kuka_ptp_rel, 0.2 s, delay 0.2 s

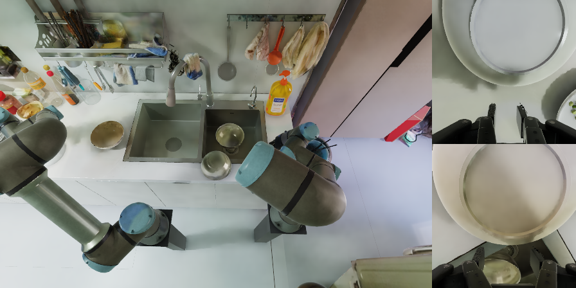R joints 54 -109 155 -137 -66 -91, 334 -283 227, 27 31 -91, -75 66 0, 61. L joints 139 -46 77 -145 -87 -8, 506 977 246, 24 31 -92, -79 61 0, 29. Camera -187 15 1229, 50 -3 -87, -8 -100 -2

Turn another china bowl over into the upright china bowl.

R: PTP_REL {A1 -2.56, A2 -1.70, A3 0.32, A4 2.52, A5 -0.05, A6 -2.79}
R: GRIP(60.4)
